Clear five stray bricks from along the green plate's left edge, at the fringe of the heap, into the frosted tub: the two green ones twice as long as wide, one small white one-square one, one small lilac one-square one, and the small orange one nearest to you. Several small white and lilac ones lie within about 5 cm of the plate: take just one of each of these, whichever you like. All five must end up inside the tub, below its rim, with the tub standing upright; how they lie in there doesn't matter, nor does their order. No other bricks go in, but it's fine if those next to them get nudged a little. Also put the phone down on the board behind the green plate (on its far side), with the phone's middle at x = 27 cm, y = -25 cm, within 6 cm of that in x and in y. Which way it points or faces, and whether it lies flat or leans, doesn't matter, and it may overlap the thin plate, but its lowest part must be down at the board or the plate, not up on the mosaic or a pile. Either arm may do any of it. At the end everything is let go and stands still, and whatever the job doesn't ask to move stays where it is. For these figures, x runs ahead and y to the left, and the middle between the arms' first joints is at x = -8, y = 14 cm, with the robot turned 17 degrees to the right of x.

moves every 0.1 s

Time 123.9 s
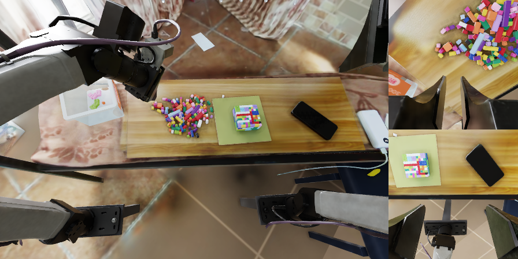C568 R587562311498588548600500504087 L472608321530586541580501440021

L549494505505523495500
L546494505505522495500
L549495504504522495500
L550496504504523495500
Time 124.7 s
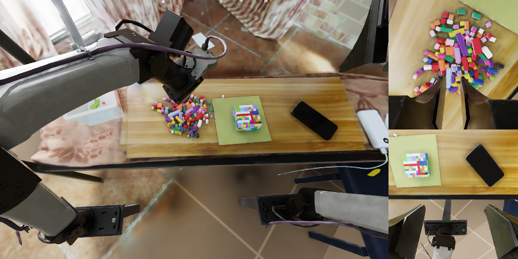C568 R587562311498588548600500504087 L496614323543585530555501416021

L546500498502524495500
L546502496501526496500
L536499497501522496500
L534505492499519498500
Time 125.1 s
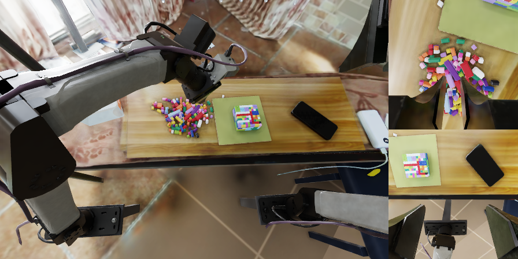C568 R587562311498588548600500504087 L510617324550584523538503407021

L532509490499515499500
L529507492499512499500
L522513490498509499500
L515513491498506499500
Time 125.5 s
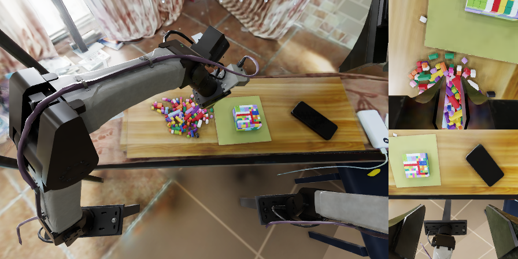C568 R587562311498588548600500504087 L517622322550585517529502404021

L512511495499505499500
L512511496500504499500
L512511497500503498500
L511509498501503498500
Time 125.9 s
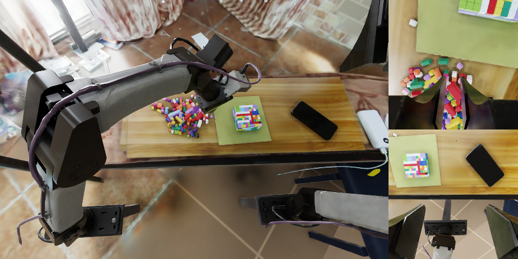C568 R587562311498588548600500504087 L519626321549586515527501404021

L508508499
L506510499
L505512498500501500500
L505513497
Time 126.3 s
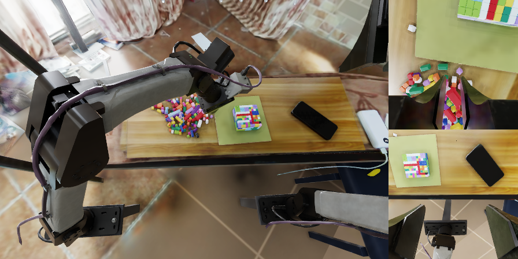C568 R587562311498588548600500504087 L521628321550585515526502403021

L505511497
L503507498
L502505499
L501503499
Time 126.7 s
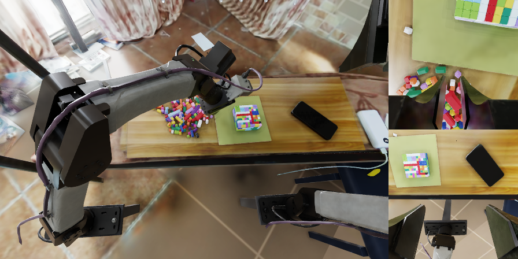C568 R587562311498588548600500504087 L522630320550585515525503403021

L501503499
L501504499
L501504499
L501504499
L501504499
L501504499
L501503498
L500503498
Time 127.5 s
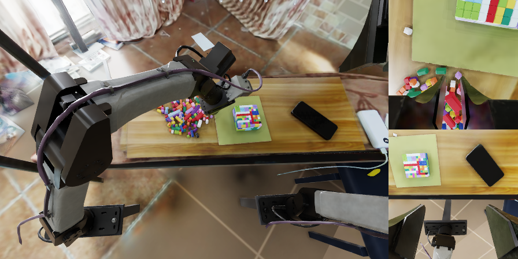C568 R587562311498588548600500504087 L522630321550585516526503403021

hold
hold
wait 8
L501504498499501501500
L501508496498501502500
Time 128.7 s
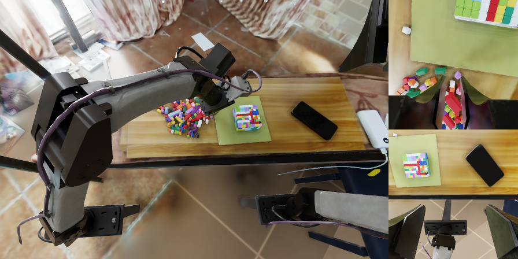C568 R587562311498588548600500504087 L522631320550585515526502403021

L500511495497501502500
L500511495497501502500
L500509495
L500508495498501502500
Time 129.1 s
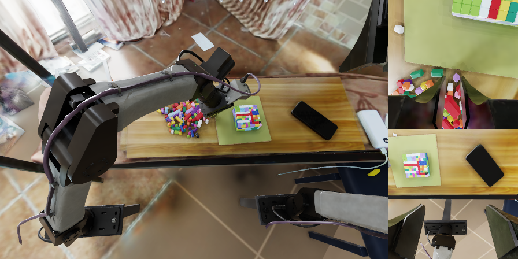C568 R587562311498588548600500504087 L522634320548587514525501403021

L499509495498501502500
L499510495497501502500
L499508496
L499505496
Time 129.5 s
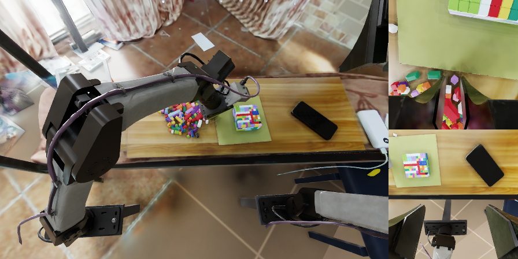C568 R587562311498588548600500504087 L522637319547587512525500403021

L500502497
L500501497
L500501497
L500501497
L500501497
L500501497
L500501497
L500501498
L500500498
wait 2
L500500498499500501479
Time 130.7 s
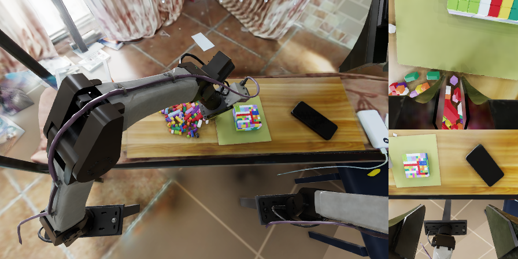C568 R587562311498588548600500504087 L522637319547587511525499403015

L500500498499500501479
L499500500500500501491
L499500501500500501492
L499500501500500501492
L499500501500500501492
L501485503503500498492
L503471504505500496492
L504452506508500493492
L505433507511500490492
L489422503509493492492
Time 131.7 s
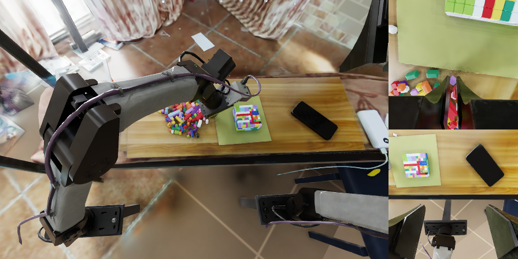C568 R587562311498588548600500504087 L522632318549586513525500403009

L489430502508493493492
L472438497503486498492
L461456496499482502492
L449466494496479505492
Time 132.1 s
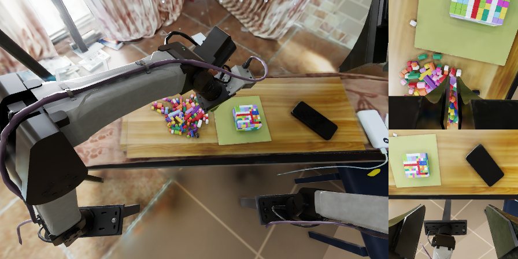C568 R587562311498588548600500504087 L520618317552583518531501405009

L448467497497479505492
L446465501500478504492
L446465502502478502492
L450469502502480502492
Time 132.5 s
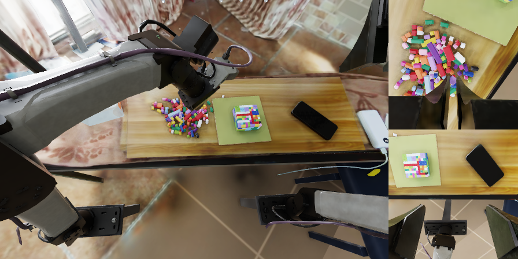C568 R587562311498588548600500504087 L505612314544587521549496413009

L449472504504479501492
L448474507505478500492
L449478506505479500492
L450477510507479499492
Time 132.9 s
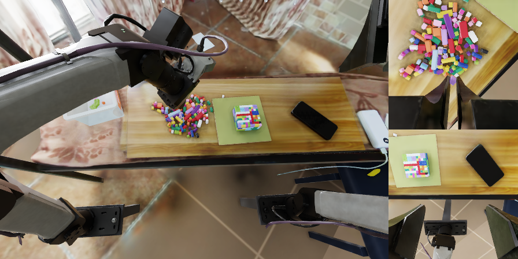C568 R587562311498588548600500504087 L494609314539588526562495422009

L450478511507479499492
L450480512508479499492
L450479514508479499492
L449479514509479499492
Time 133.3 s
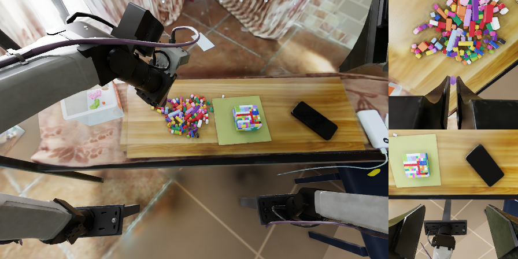C568 R587562311498588548600500504087 L478607315533589532576495436009

L450479514509480499492
L449480514509479499492
L449481514510479500492
L450482513510480500492
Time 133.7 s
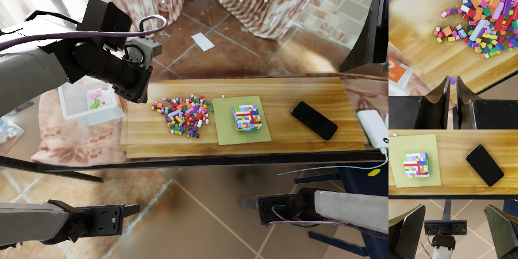C568 R587562311498588548600500504087 L466606316528588538586495449009

L449482512510480500492
L448481513510480500492
L449481513510480501492
L449481513510480501492
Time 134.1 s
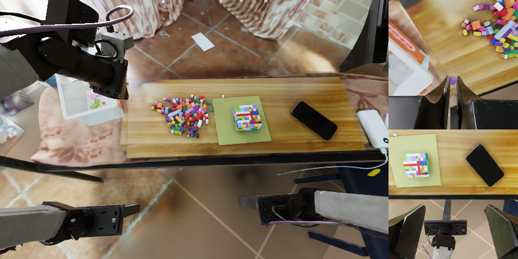C568 R587562311498588548600500504087 L450604319520588543594495467009

L449482511509480501492
L449482510509480501492
L448483510509480502492
L447484509508479502492
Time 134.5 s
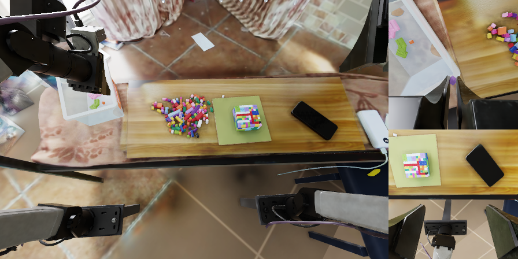C568 R587562311498588548600500504087 L437603321513587547599494485009

L450485508508480503492
L450489509508479503492
L451494511508477503492
L458507514505483504492
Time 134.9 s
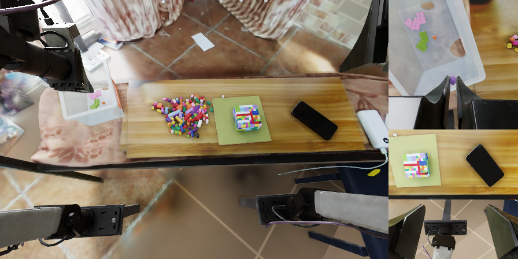C568 R587562311498588548600500504087 L425603322505587549600493501009

L465521516501488504492
L474528516498494504492
L481535516497496504492
L485534516498497504492
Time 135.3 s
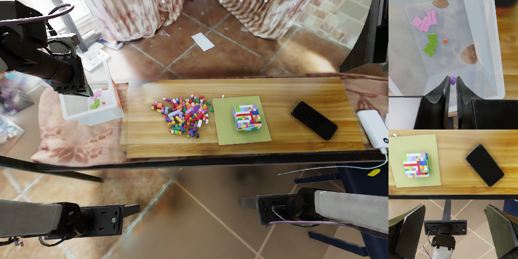C568 R587562311498588548600500504087 L419613325502590543599493510009

L487532517499497504492
L488524514501497504492
L489520512502497505492
L490516511504497506492
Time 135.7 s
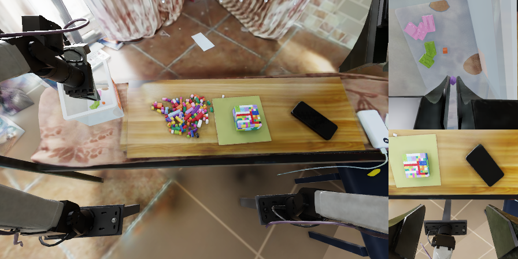C568 R587562311498588548600500504087 L419624328502592538599494510009

L490516510504497506492
L490516508503496506492
L490513508503496506492
L491509508503496506492
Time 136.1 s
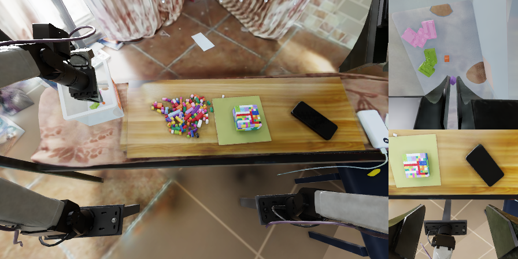C568 R587562311498588548600500504087 L418629330501593537599495511009

L492507507503497506492
L492507505503497506492
L492507505503497506492
L492508504503496506492
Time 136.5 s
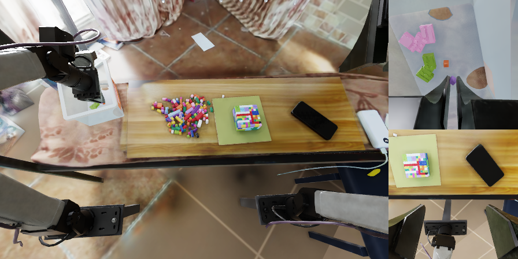C568 R587562311498588548600500504087 L418632330500593537599496511009

L492506504503497505492
L491503503503497505492
L491500504503497505492
L491499503503497505492
